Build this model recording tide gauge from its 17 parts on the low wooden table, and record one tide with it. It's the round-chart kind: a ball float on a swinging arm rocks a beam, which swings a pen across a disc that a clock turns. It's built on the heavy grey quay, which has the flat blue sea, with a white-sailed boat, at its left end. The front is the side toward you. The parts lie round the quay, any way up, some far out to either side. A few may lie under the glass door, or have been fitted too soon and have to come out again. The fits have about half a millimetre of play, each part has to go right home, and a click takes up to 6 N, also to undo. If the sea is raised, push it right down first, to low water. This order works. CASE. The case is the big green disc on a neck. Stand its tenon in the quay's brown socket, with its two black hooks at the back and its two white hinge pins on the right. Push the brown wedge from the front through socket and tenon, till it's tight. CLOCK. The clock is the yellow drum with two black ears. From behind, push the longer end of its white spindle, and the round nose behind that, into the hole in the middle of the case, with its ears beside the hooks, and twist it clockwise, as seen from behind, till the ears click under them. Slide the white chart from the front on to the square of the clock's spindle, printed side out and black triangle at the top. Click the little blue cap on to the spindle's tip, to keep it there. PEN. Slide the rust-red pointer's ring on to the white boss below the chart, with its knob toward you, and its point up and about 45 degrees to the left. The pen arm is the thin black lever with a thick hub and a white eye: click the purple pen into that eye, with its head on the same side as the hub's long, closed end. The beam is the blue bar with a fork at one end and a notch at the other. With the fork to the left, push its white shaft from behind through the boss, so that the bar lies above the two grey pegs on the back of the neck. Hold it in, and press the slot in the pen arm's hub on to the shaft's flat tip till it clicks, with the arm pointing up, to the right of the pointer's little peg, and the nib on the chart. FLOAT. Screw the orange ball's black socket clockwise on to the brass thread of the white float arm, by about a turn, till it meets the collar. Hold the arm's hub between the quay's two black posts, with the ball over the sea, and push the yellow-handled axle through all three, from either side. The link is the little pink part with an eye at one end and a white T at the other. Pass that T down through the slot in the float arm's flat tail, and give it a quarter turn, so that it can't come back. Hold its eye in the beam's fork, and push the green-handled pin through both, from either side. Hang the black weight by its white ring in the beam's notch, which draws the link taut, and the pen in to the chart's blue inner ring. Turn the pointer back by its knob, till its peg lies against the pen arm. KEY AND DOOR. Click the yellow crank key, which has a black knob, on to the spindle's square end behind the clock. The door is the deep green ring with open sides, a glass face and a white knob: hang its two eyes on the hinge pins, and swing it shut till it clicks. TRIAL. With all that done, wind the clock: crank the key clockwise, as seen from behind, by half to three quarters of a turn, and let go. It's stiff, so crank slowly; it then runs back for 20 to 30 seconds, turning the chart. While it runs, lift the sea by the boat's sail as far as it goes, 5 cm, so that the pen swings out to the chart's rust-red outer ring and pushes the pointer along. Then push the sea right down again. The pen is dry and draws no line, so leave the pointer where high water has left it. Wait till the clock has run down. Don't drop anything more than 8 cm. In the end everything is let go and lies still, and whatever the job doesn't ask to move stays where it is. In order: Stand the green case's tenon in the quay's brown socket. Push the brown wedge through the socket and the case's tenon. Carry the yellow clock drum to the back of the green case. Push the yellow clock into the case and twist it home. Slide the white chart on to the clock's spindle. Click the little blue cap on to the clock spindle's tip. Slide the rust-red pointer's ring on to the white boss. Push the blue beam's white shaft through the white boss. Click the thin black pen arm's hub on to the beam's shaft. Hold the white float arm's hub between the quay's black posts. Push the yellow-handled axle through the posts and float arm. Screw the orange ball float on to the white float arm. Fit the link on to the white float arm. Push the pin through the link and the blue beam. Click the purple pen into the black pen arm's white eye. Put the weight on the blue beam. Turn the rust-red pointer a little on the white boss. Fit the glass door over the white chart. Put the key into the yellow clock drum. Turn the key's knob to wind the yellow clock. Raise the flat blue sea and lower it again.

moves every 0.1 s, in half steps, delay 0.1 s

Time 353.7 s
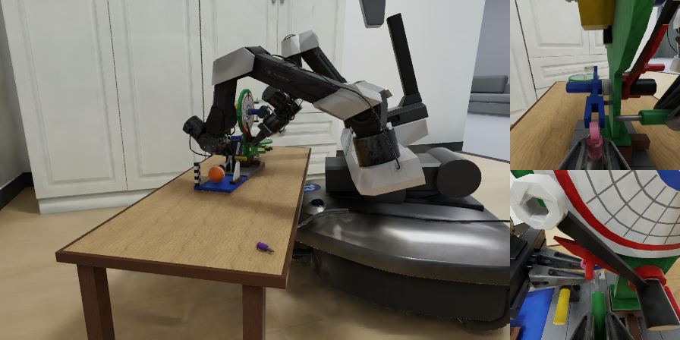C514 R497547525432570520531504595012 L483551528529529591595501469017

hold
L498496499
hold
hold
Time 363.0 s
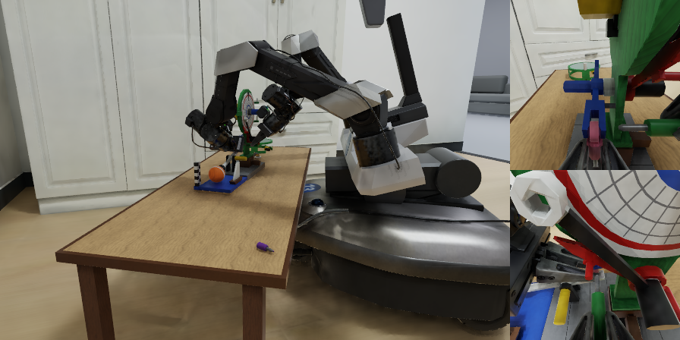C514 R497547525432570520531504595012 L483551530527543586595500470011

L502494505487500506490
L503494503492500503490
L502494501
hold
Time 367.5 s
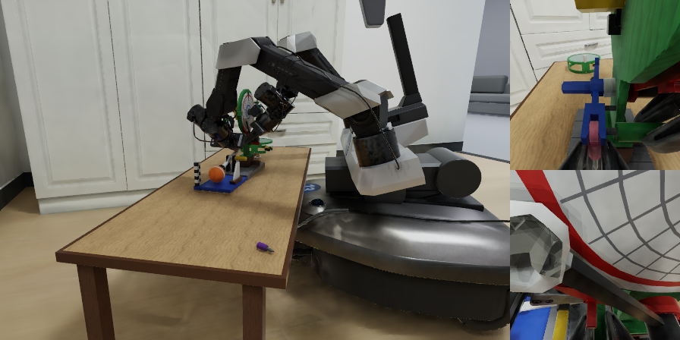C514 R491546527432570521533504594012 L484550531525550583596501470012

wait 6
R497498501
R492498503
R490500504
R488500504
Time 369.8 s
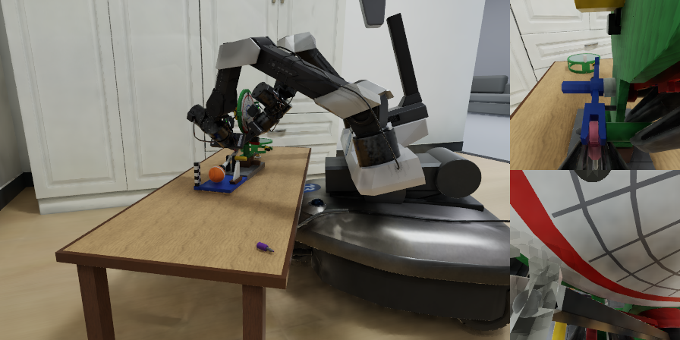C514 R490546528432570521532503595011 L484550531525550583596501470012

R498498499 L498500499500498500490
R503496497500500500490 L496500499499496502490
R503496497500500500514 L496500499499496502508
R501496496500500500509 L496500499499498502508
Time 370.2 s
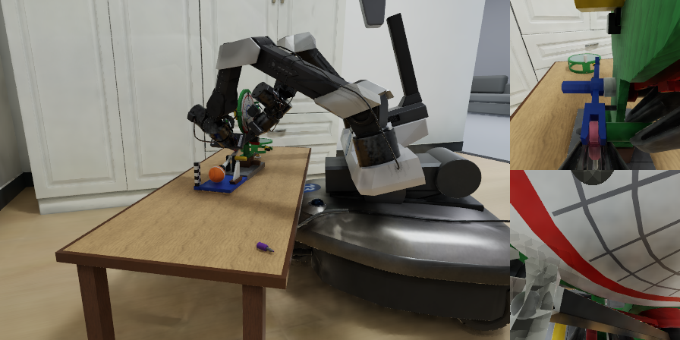C514 R490546528432570521532503595012 L484550531524550583596501471012

R503498497500500500506 L496500499500498500506
R509502499 L494500498
R510502497 L494500498
R510502497 L495500496
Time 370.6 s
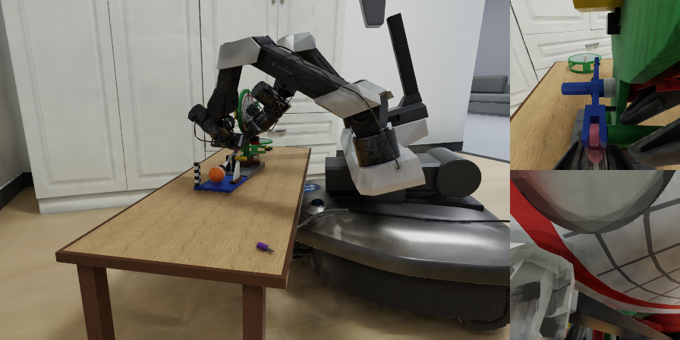C514 R489545527431570521532504595020 L484550531524550583596502471018

R508502497 L495500496
R506502500
R521482496 L490484477497498497500
R537464489 L484468455494494493500
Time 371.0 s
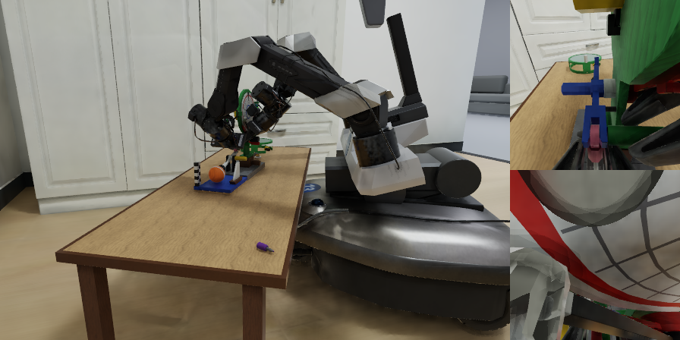C514 R490545527432570521533503594020 L484550531524550583596501472018

R546450482 L477460450488486487500
R548446478 L474462457483480483500
R531464482 L478476463480476479500
R513482488 L481488467480476479500
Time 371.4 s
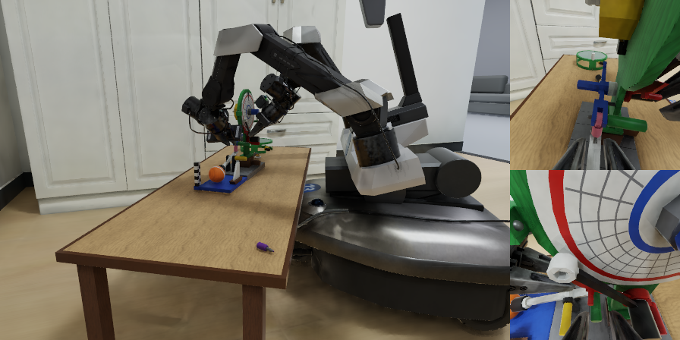C514 R497538525432570522533503594020 L480544522522555581598488482018

R504494495 L482496465480476479500
L484502465479474477500
L484504465479474477500
L484504465481474477500
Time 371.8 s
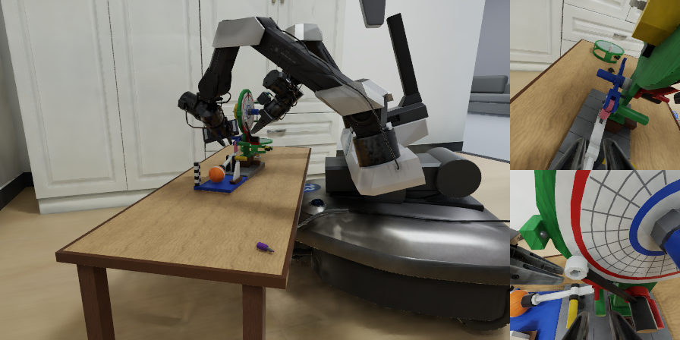C514 R498536524432570520532504595020 L478544516518563576595470502018

L484506464480472479500
L483506461480472479500
L488506461480474479500
L488508461480472479500
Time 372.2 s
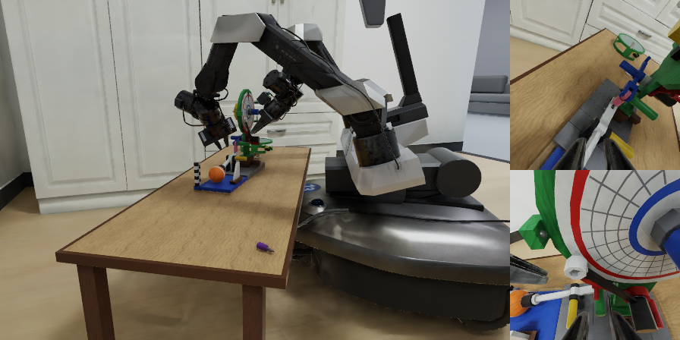C514 R498536524432570521532504595020 L475545510515570570587457525018

L488508461480472479500
L490508461480472479500
L488510459480470479500
L490508460481470482500
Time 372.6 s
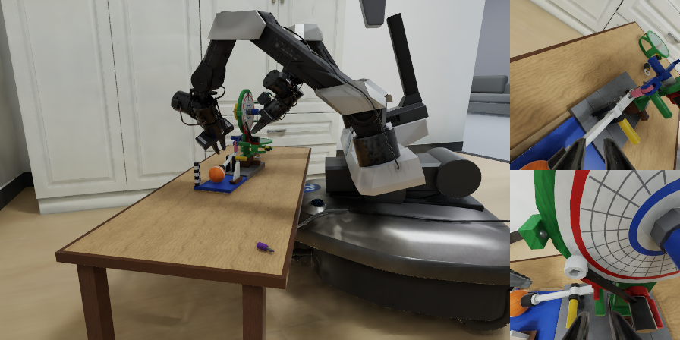C514 R498536524432570521532504595020 L473547502513577562572449548018

L491508458481470482500
L493508458481472482500
L494510457480470481500
L494510457480470481500
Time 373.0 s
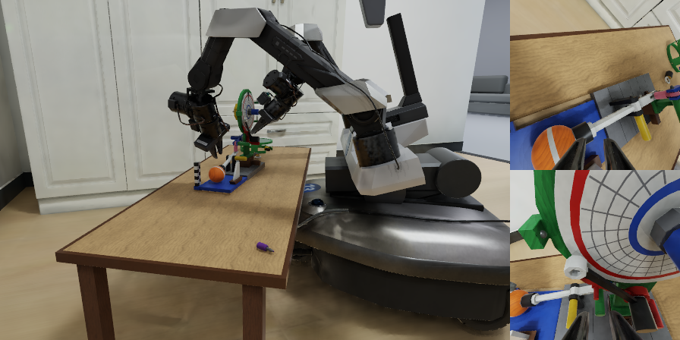C514 R498536524432570521532504595020 L472549495512583555552448568018

L494508457481470482500
L496508455481468482500
L496508455481468484505
L498508456481468484505
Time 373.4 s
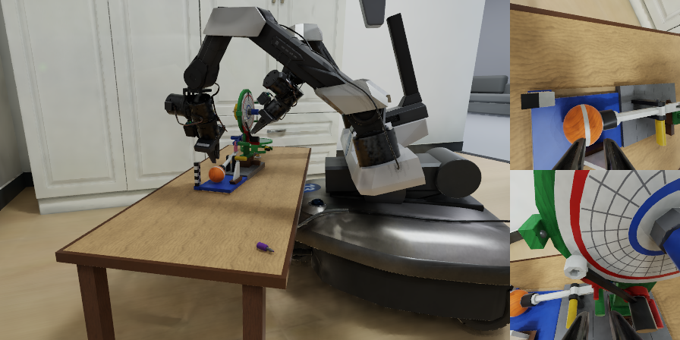C514 R498536524432570521532504595020 L471551487512588546528453583019

L499508459482472486500
L500506463485476490500
L499504470488480491500
L502502479493490495500
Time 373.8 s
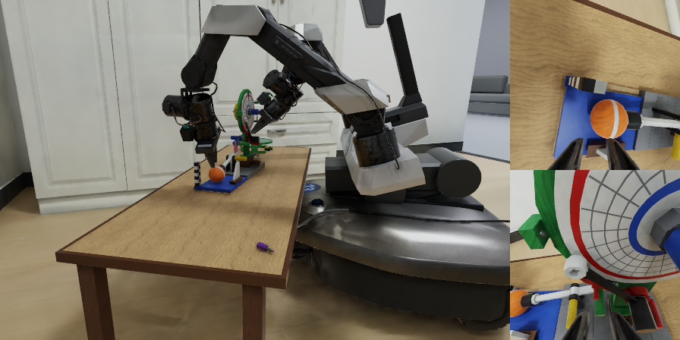C514 R498536524432570521532504595020 L471552480512592539507460592022

L500504483493492495500
L503504482491488494500
L502504479491488494500
L501504481493488495500
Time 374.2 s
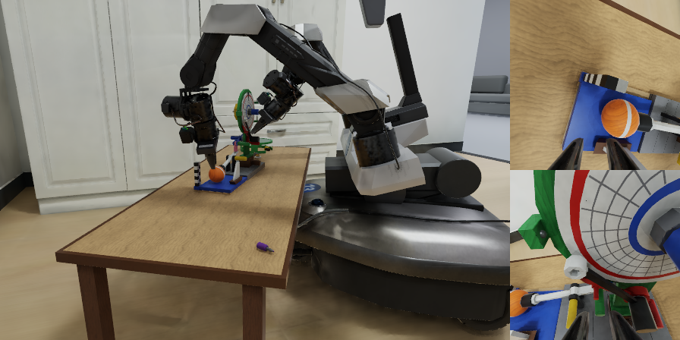C514 R498536524432570521532504595020 L471553477512593535499464593022

L501504481492488493500
L502504484493490495500
L499502491496496499500
L500502496
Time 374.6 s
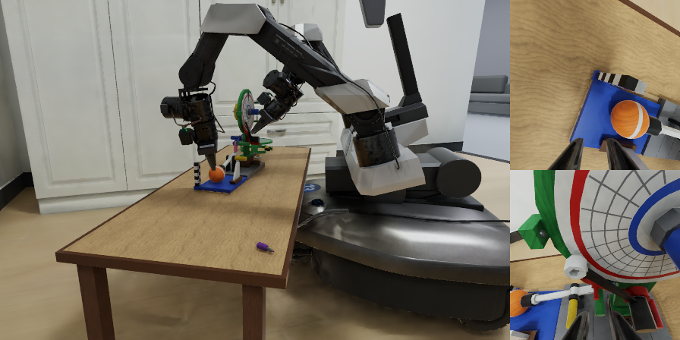C514 R498536524432570521532504595020 L472553474513594533491468594022

L500502496
L500502496
L500502496
hold
hold
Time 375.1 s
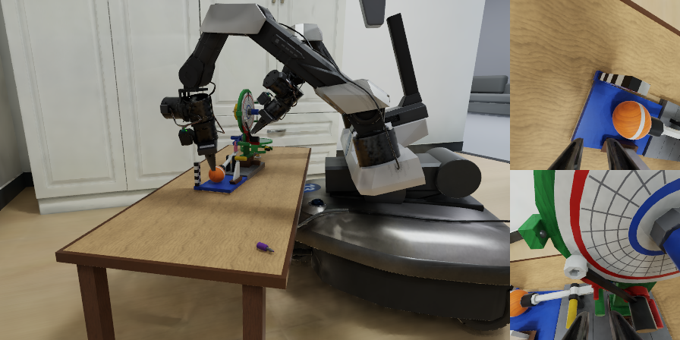C514 R498536524432570521532504595020 L471553474513594532491469594022

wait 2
L502502484491486494500
L503506465483472489500
L504506457482466486500
L504506457482466486500
L506506457481466488500
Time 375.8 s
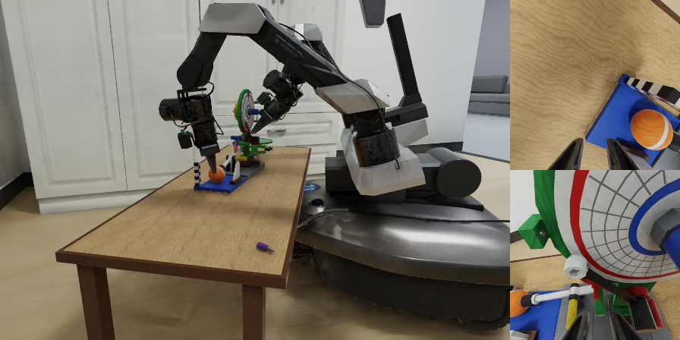C514 R498536524432570521532504595020 L472554467515596525471480594022

L506506457480468490500
L509506456480468490500
L511506455481466488500
L511506455480466490500
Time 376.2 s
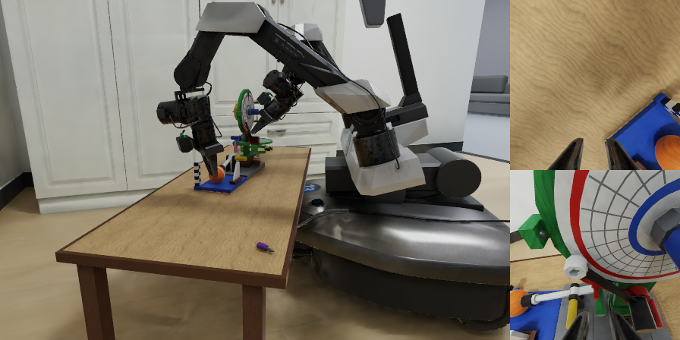C514 R498536524432570521532504595020 L473555459517597515449495586022

L511508455478466489500
L513508456478466489500
L513508458480466492500
L511506457480466492500
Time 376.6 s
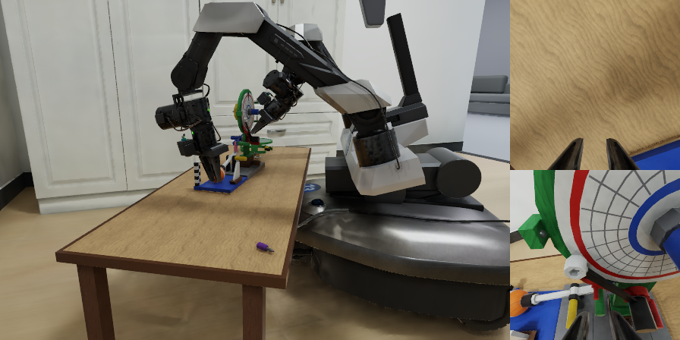C514 R498536524432570521532504595020 L475556450521598505430511571022

L513504456478466491500
L513504456477466493500
L513504458478468496500
L514504458478468496500
